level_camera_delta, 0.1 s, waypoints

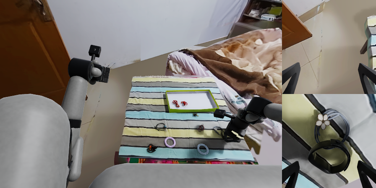R 444 630 331, -1 100 -2, 65 2 76, 87. L -212 416 531, -12 65 75, 98 21 -3, 89. Base. Camera 659, 1 72 69, 100 -1 0

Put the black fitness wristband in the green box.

R498507499503501501501 L501501500500501499500 B500499500
